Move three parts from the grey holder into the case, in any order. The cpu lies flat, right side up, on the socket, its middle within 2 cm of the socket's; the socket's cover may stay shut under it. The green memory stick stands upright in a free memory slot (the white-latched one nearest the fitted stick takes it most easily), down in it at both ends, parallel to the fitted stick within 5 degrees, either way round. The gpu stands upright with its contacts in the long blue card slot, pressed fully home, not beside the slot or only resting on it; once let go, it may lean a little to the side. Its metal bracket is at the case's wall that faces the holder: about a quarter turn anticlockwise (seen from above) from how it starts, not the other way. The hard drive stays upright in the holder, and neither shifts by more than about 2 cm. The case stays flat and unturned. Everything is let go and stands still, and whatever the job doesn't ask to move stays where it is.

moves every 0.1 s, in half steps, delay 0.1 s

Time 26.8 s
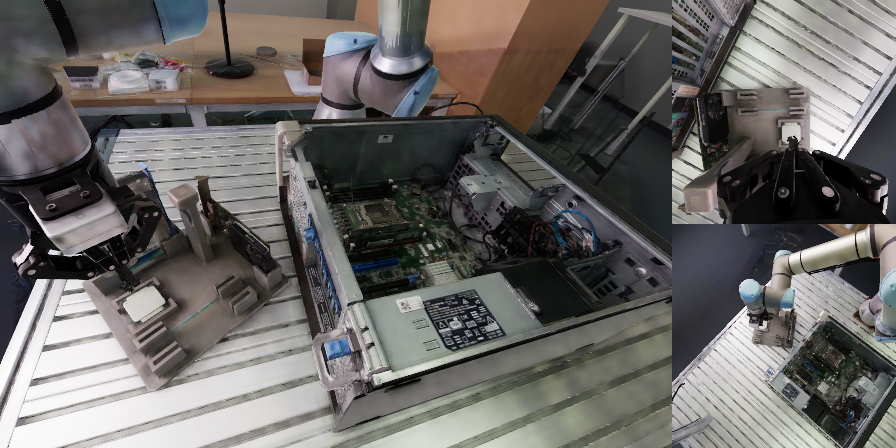C546 R446583299500600501433501426000

R500502500500500500540
R500502500500500500540
R500502500500500500530
R500502500500500500519
R501502502500500500519
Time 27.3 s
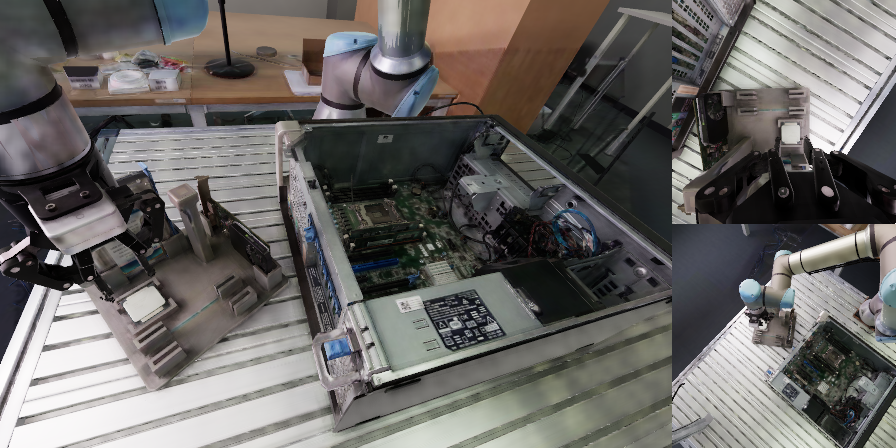C546 R445583299500600500433500426045

R501502502500500500508
hold
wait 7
R499518498
R499536498
R499564498
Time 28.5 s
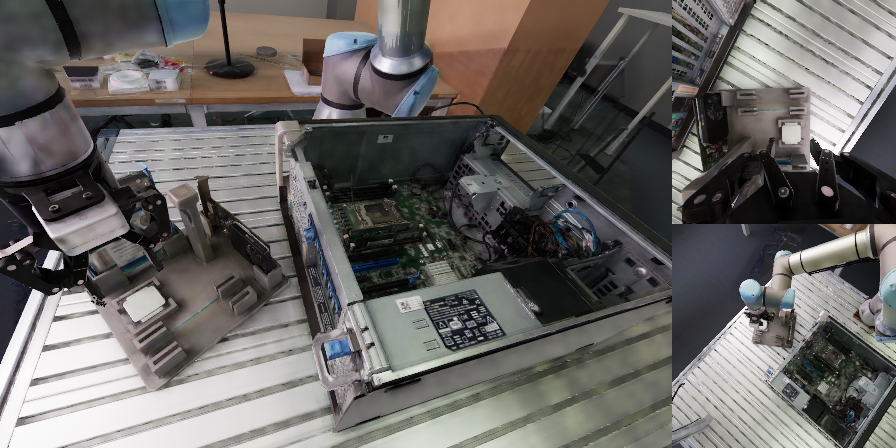C546 R446584299500600500433500426059

R499588498
R500590500
R500584500
R500570500
R500556500
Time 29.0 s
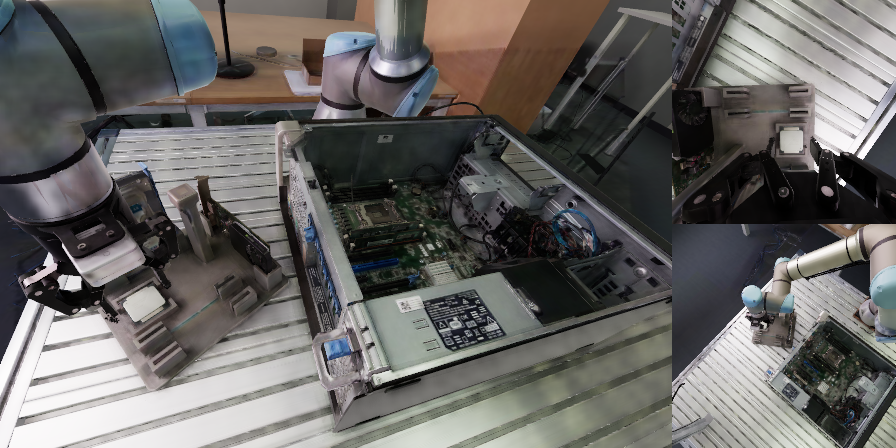C546 R445595299500600500433500426059

R500540500500500500460
R501526502500500500460
R501516502500500500460
R501508502
R501506502500498500460
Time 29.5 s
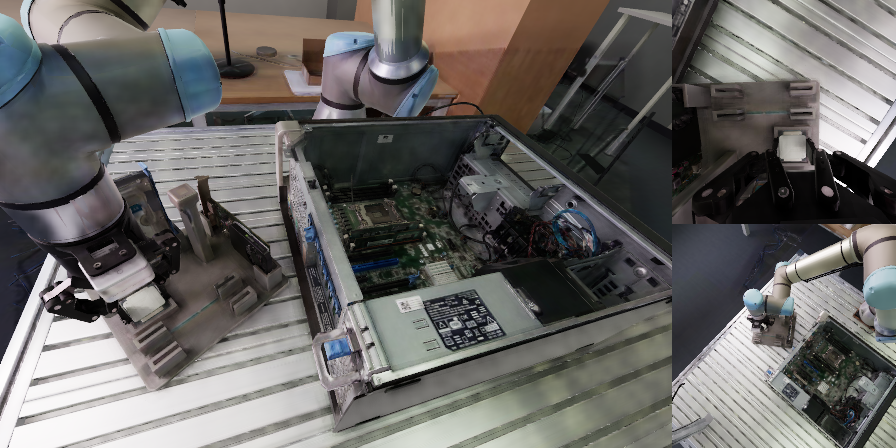C546 R445600299500600500433500426045

R501506502500498500460
R501506502500500500460
R501506502500500500460
R502506503
R502504503
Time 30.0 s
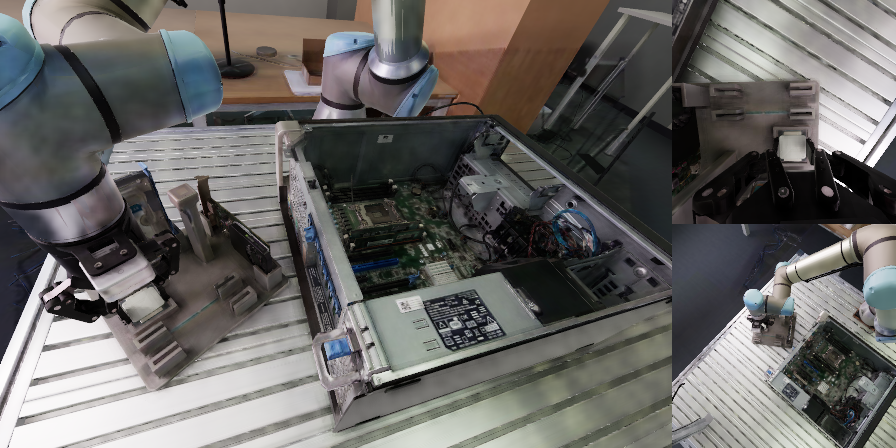C546 R445600299499600499433499426044

R502504503
R504504502
R504504502
R502504503
R502504503
R502504503
R502504503
R504504502
R504504502
R504504502
R502504503
R502504503
R502504503
R504504502
R504504502
R504498502
R504492502
R502492503
R501494502
R500494500
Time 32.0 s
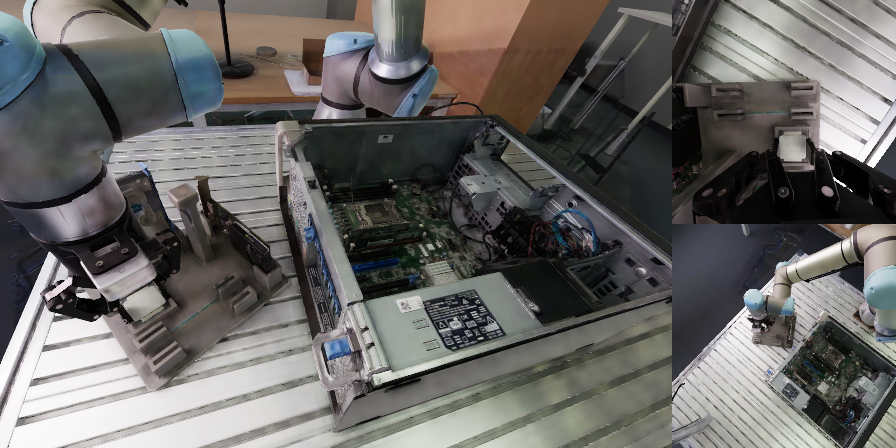C546 R445600299500600500433500426044

hold
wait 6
R500484500
R500468500
R500430500
R500400500
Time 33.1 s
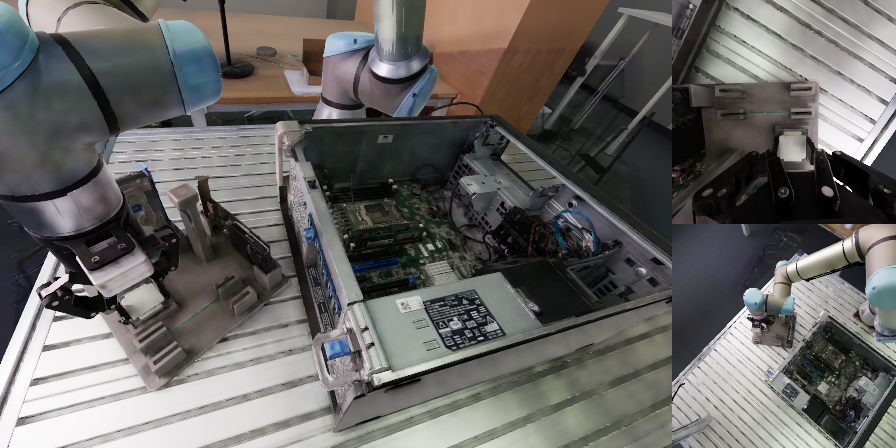C546 R445598299500600500433500426044

R500358500
R500328500
R503304501
R504288502
R528292518500504500490
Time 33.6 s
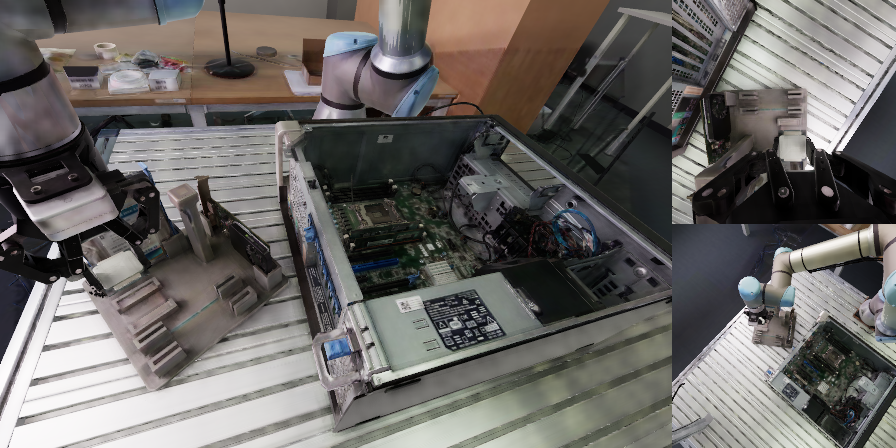C546 R445576299500600500433500426044

R555300534500508500490
R598348560500516500490
R636392581500524500490
R663436597500530500490
R679470608502532499490
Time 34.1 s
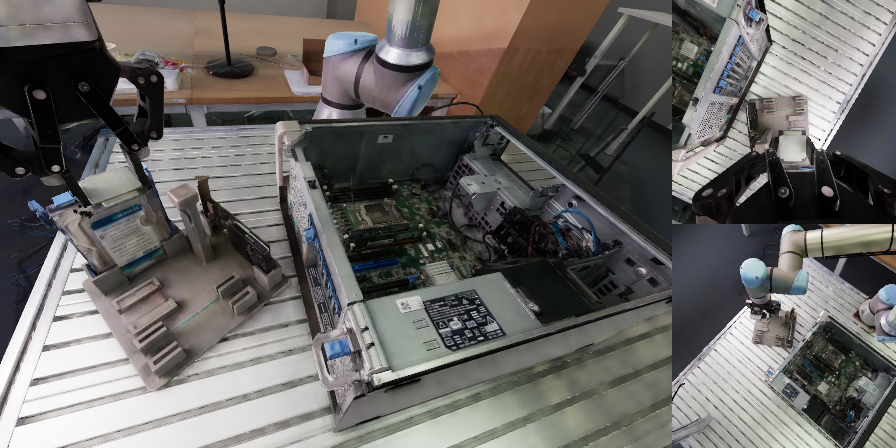C546 R455550305499600500429499430044

R688488614502534499490
R692498616502534499490
R693502618500536500490
R693504618499536498490
R693504618499536498490
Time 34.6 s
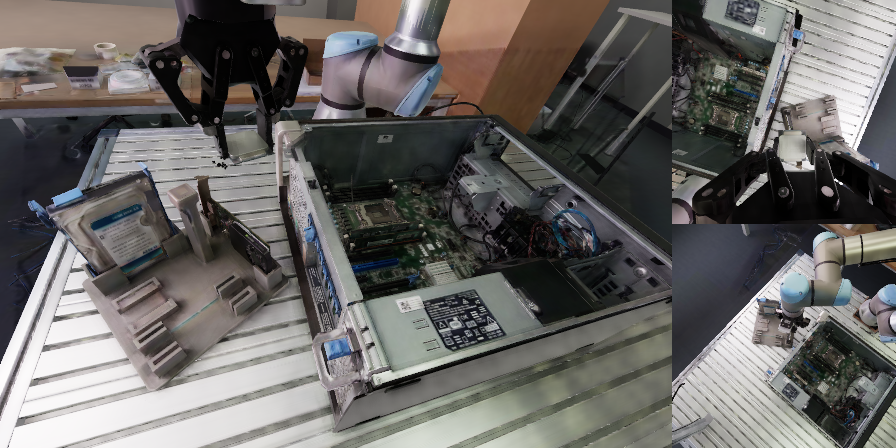C546 R483546322499600500417500444044

R693504618499536498490
R694506620500536500490
R694508620500536500490
R683540613500534500490
R671570606502532499490
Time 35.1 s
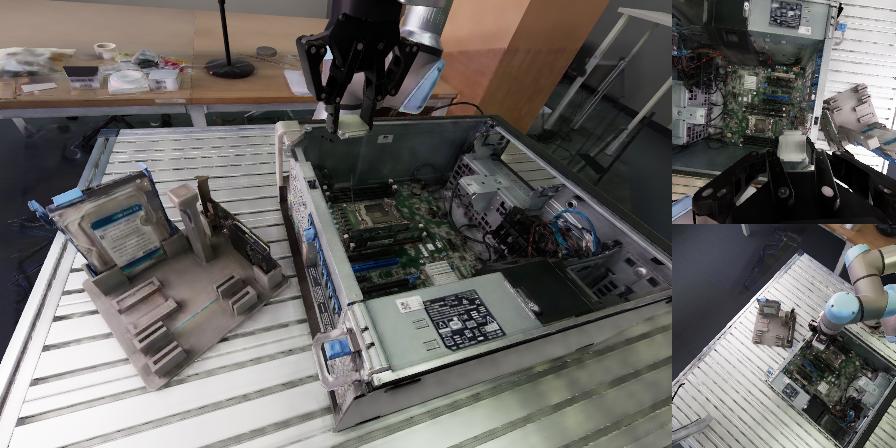C546 R512547339500600500408500460044

R630620583502524499490
R593660559500516500490
R557684537500510500490
R531694523
R516682514
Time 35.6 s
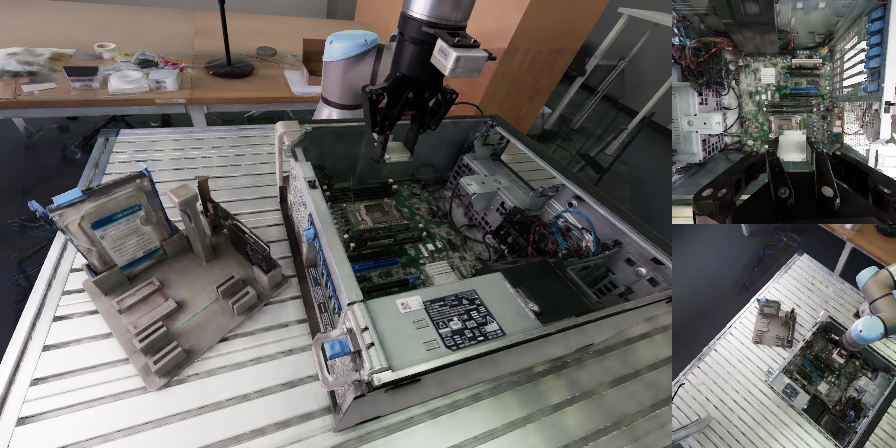C546 R531564350500600500404500471044

R508666509
R504638507
R503614505
R502586506
R500566504
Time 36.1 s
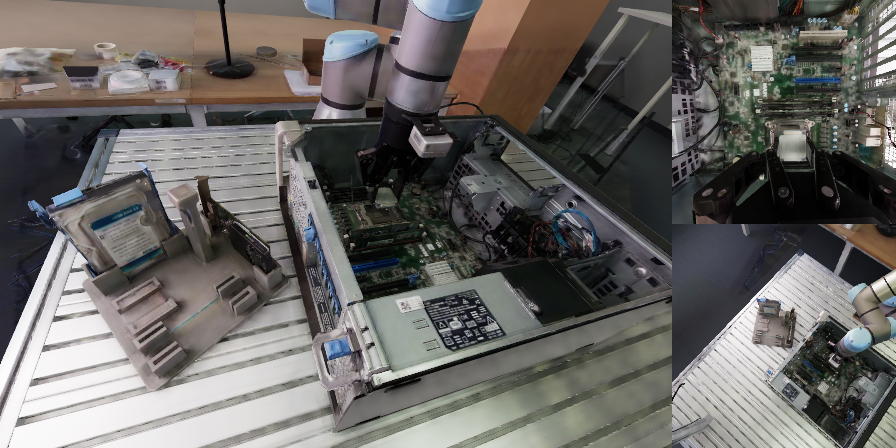C546 R532588351500600500404500472044

R502550503
R501540502
R501528502
R501520502
R501512502
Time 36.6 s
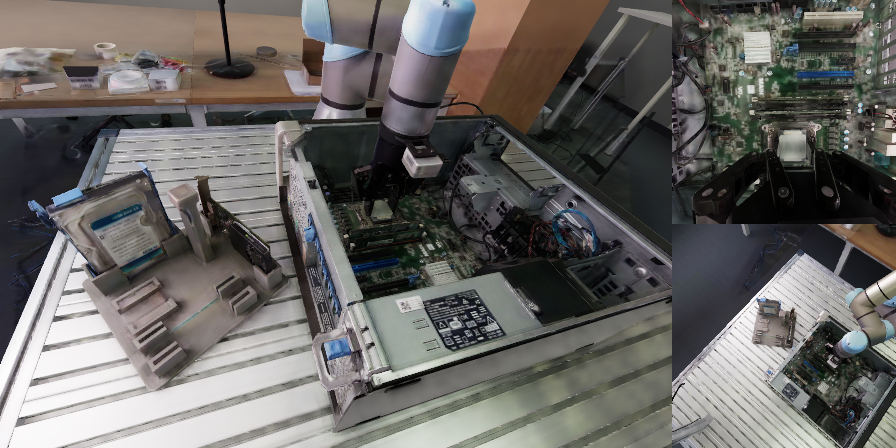C546 R532595351500600500404500472044

R501508502
R501504502
R501504502
hold
hold
hold
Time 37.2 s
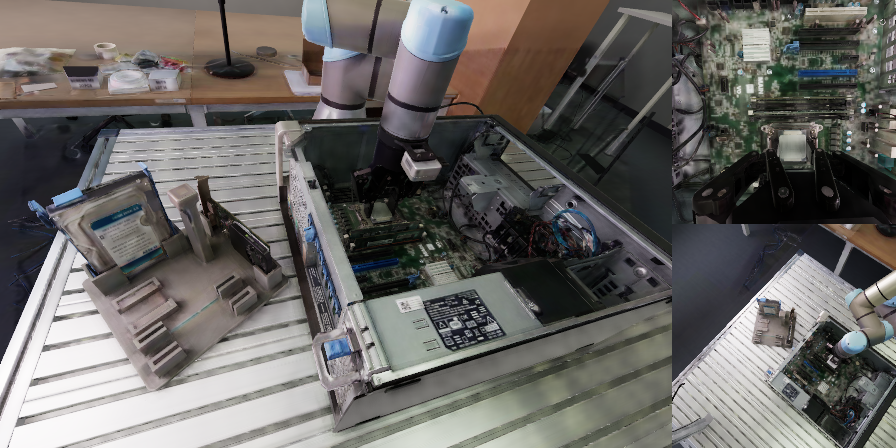C546 R532596351500600500404500472044

hold
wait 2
R500498500500500500514
R500498500500500500512
R500498500500500500512
R500498500500500500511
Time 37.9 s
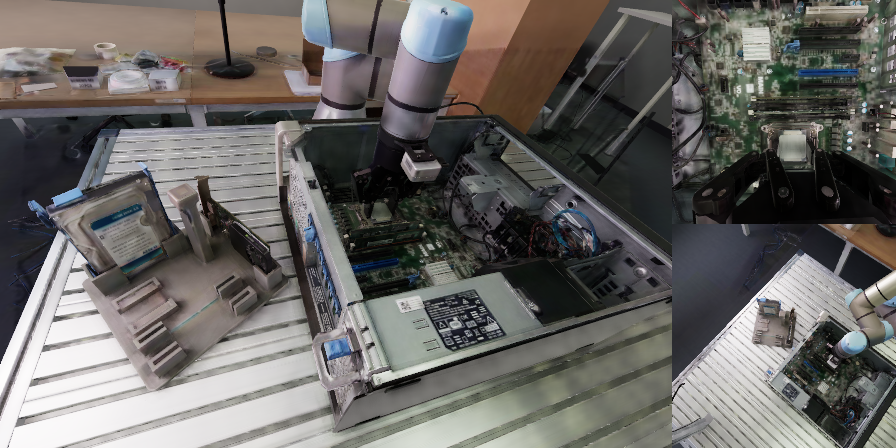C546 R532596351500600500404500472045

R500498500500500500510
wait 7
R500486500
R500472500
R500456500
R500442500
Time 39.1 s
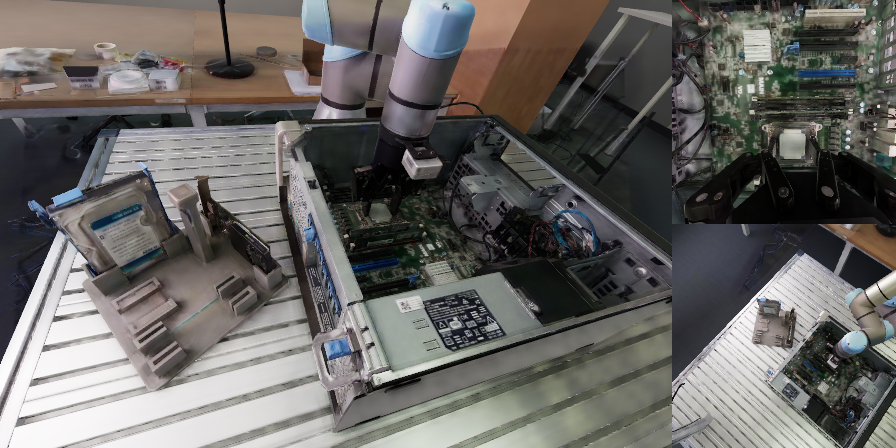C546 R532595351500600500404500472056

R498444501
R498450501
R498466501
R500478500
R500488500
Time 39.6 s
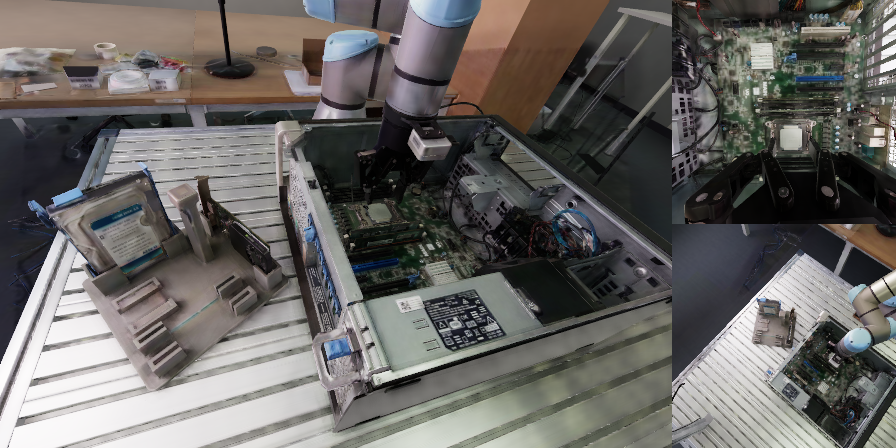C546 R532587351500600500404500472056

R500494500
hold
hold
hold
hold
R500482500500500500489
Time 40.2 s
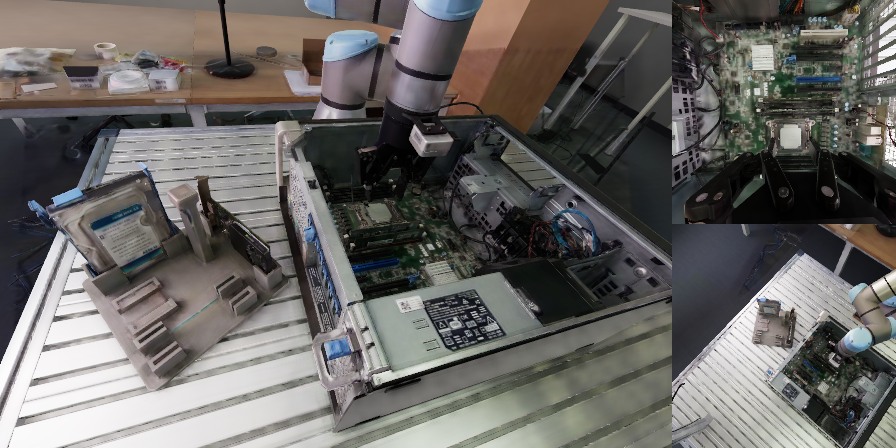C546 R532586351500600500404500472056

R500464500500500500489
R500426500500500500489
R500392500
R497350499
R494318499
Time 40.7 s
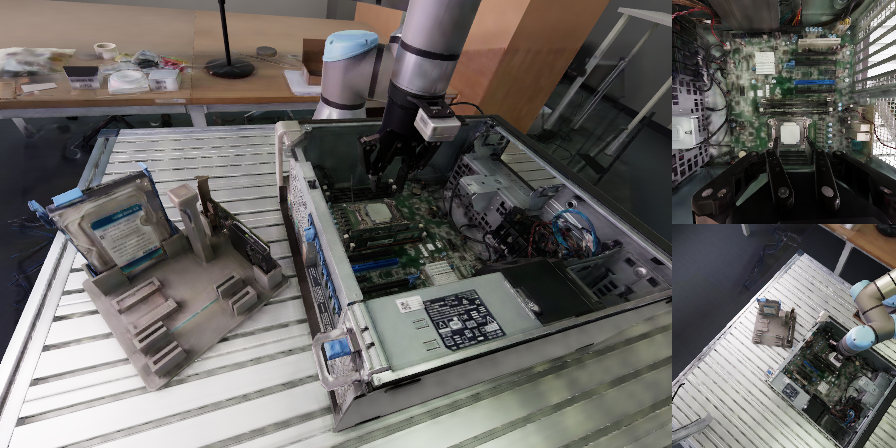C546 R532578351500600500404500472045

R461310484500492500500
R431312471500484500500
R385354448500468500500
R350396430500456500500
R323440417500448500500
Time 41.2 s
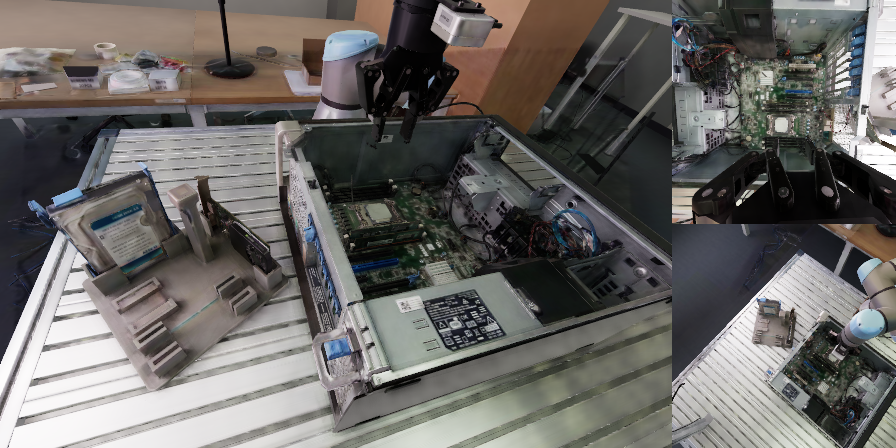C546 R525552347500600500406500466045

R304472407500444500500
R295492404500442500500
R289502403500442500500
R300528408500444500500
R313552414500446500500
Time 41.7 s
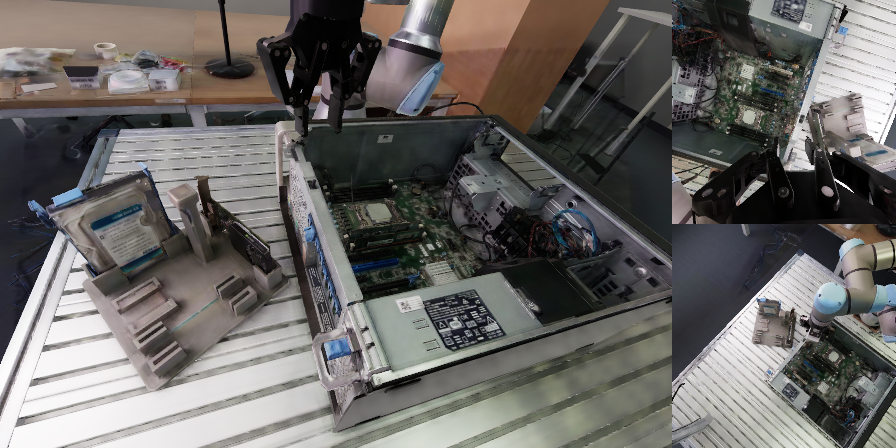C546 R496547334500600500419500441045

R357588433500460500500
R395618451500474500500
R436626470500486500500
R464626485500494500500
R482604495
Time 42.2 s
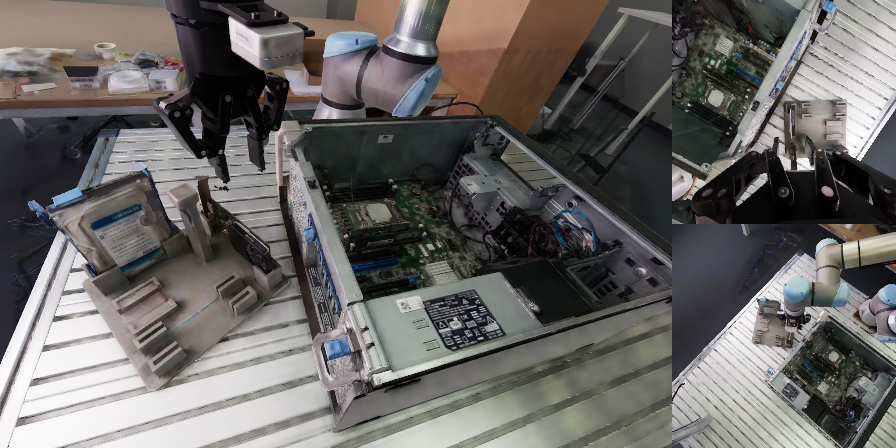C546 R476559324500600500432500426045

R492582498
R496554500
R498534501
R498518501
R501510502
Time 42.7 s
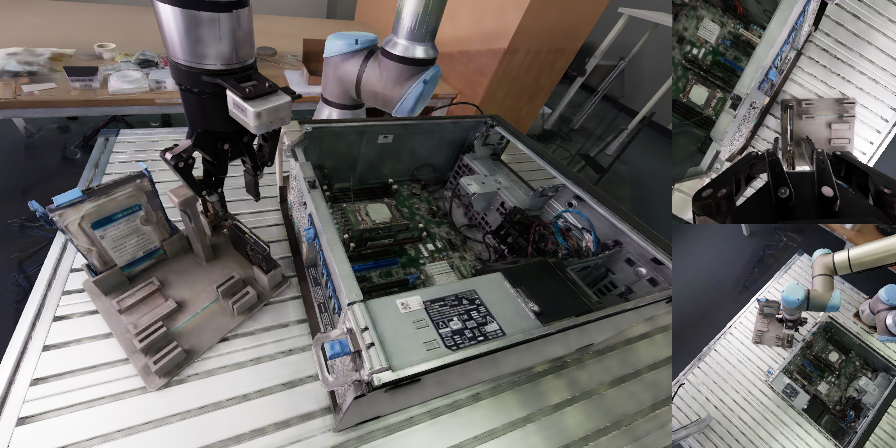C546 R475570323500600499433499426045

R501506502
hold
hold
hold
hold
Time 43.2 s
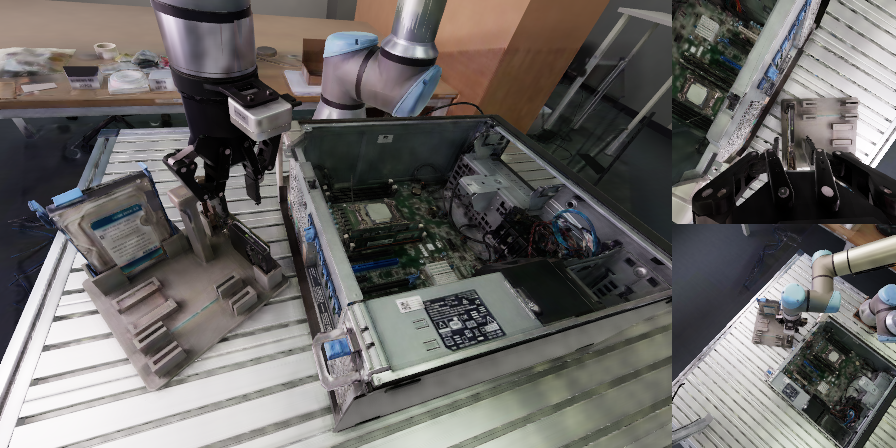C546 R475572324500600500433500426045

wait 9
R499514498
R499530498
R499554498
R500578500
R502584499
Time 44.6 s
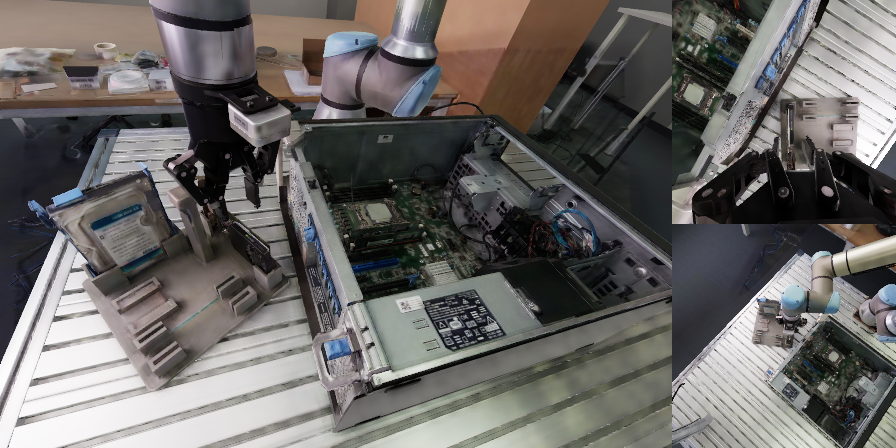C546 R474574323500600499433499426045

R502586499
R503574501
R501564502
R501552502
R501542502
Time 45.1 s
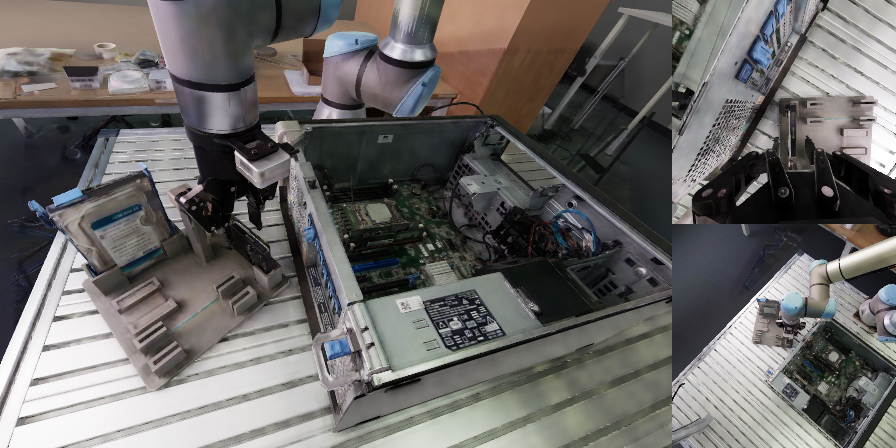C546 R474585323500600499433499426045

R501530502502498499460
R501520502502498499460
R501512502502498499460
R501508502
R501506502500500500469
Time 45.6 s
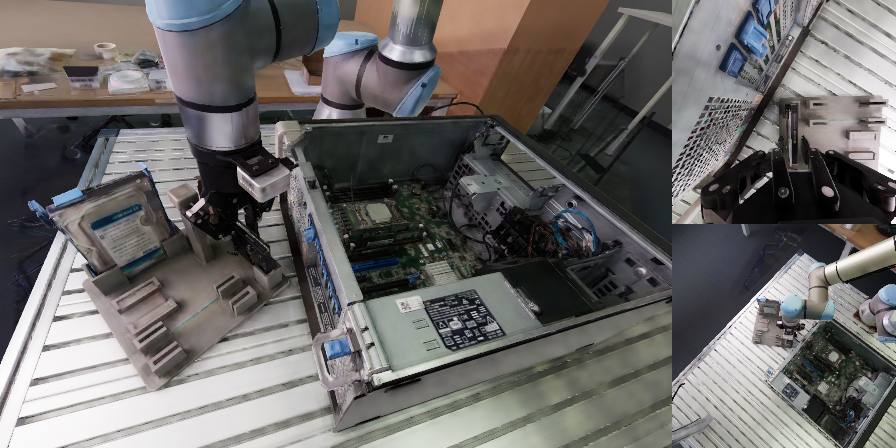C546 R474589323500600500433500426023

R501504502500500500484
R501504502500500500484
R502504503502500499484
R500500500500500500490
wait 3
R501490502
R501480502
R501470502
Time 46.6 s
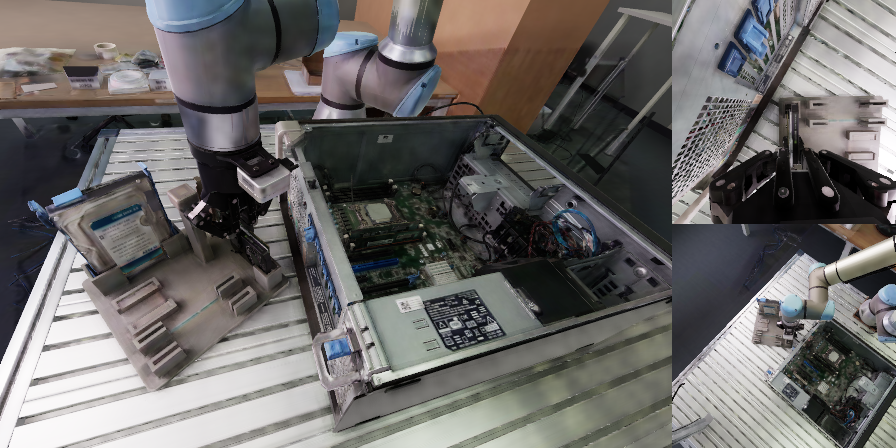C546 R474589323500600500433500426016

R501460502
R501446502
R500432500
R500424500
R500420500
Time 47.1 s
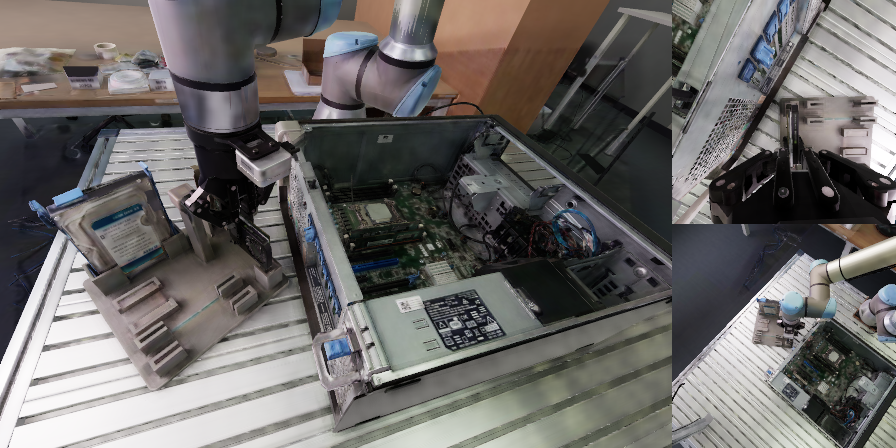C546 R475583323500600500433500425016

R500428500
R500440500
R500458500
R500472500
R500484500
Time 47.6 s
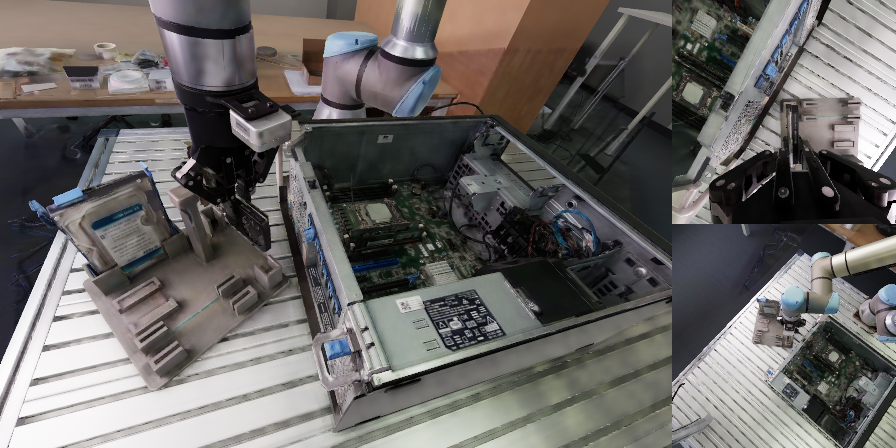C546 R475574323500600500433500425016

R500490500
R500494500
R499496498
R499496498
hold
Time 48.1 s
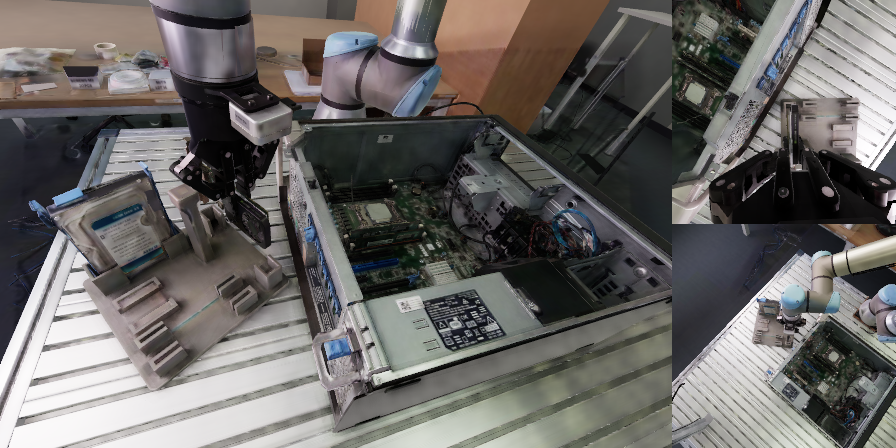C546 R475573323500600500433500425016

hold
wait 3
R501484502
R500468500
R500430500
R500400500
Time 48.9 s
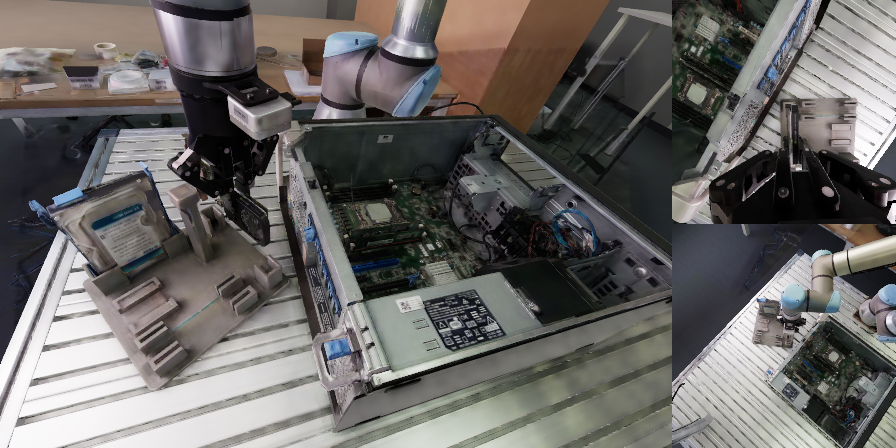C546 R474571323500600499433499426016

R503360501
R504330500
R531326499503490501490
R559332500503478501490
R609374499504454502490
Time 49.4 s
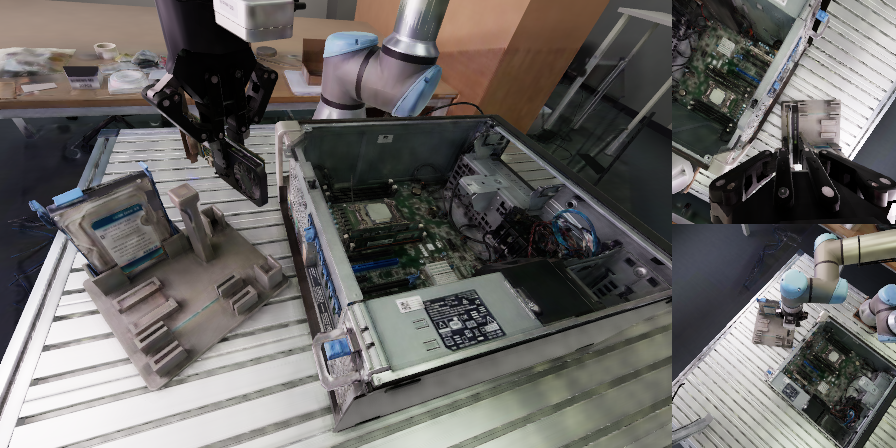C546 R475550323500600500434500425016

R648412497504432502490
R681450497505416504490
R702474496505406504490
R714488495506402506490
R718494495506400506490
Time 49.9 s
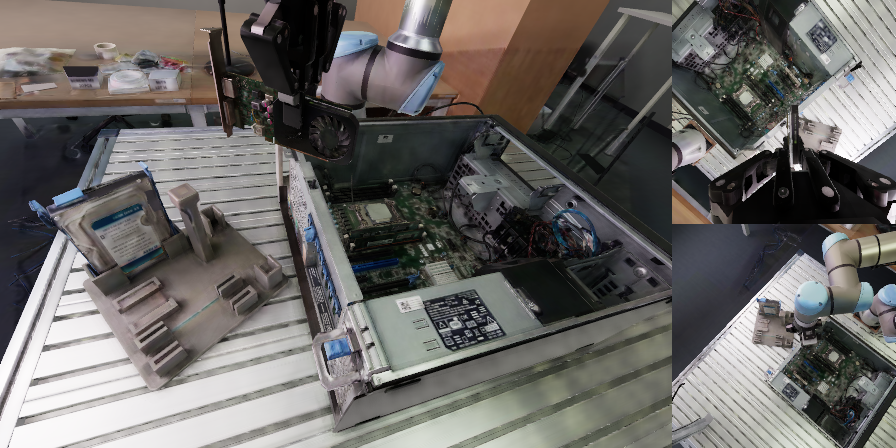C546 R497537322498600501463501407016

R711510495504398507490
R704522495504396507490
R666564495503416505490
R631602496504438502490
R582640497503462501490
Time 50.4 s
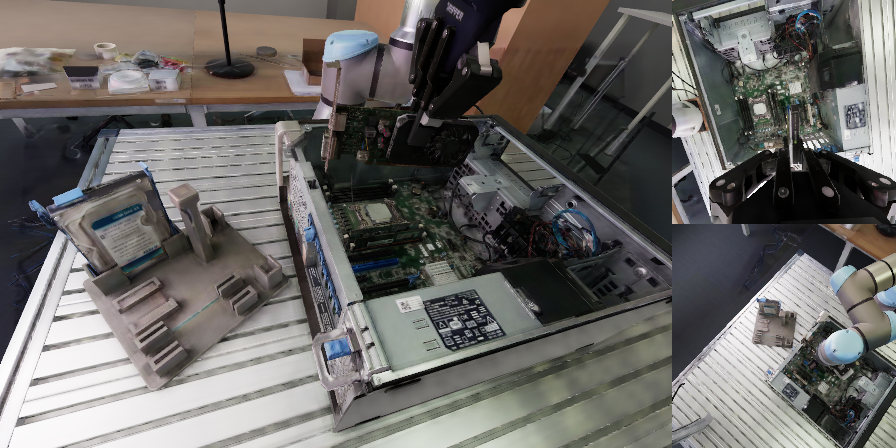C546 R528539321494600502513502401016

R544664498503480501490
R517674496500490500490
R501678497
R494662499
R490646499
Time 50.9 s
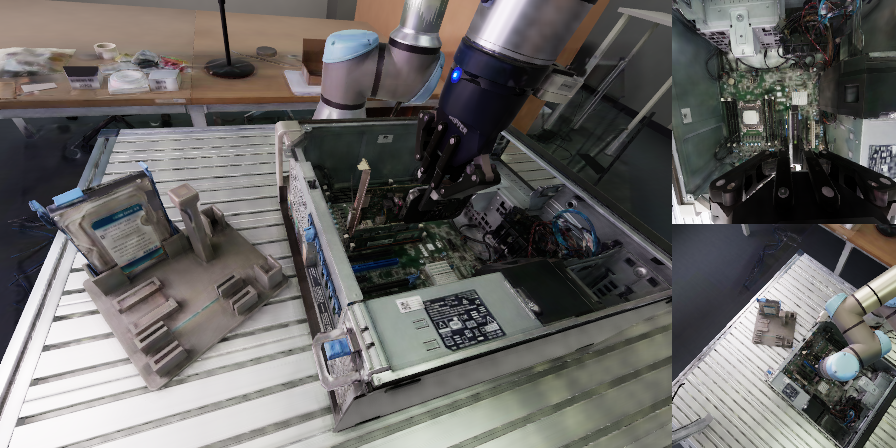C546 R535563320494600501525503403016

R484618498
R480596499
R476570496
R473554496
R478534495
